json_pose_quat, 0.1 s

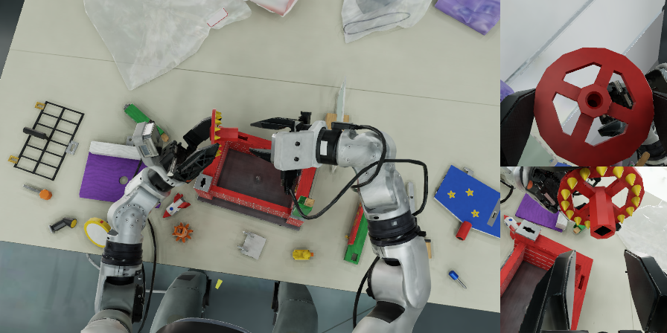R 343 9 201, 9 90 -42, 89 11 45, 34. L 339 75 198, 57 -64 52, -75 -14 64, 76. Camera 141 -16 837, 24 4 -97, 17 -98 0
{"right": {"position": [0.343, 0.009, 0.201], "rotation": [0.247, -0.460, -0.704, -0.480], "gripper": 0.034}, "left": {"position": [0.339, 0.075, 0.198], "rotation": [0.655, 0.489, 0.002, 0.575], "gripper": 0.076}}

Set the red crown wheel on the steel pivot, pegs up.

{"right": {"position": [0.340, 0.016, 0.207], "rotation": [0.251, -0.448, -0.711, -0.481]}, "left": {"gripper": 0.035}}
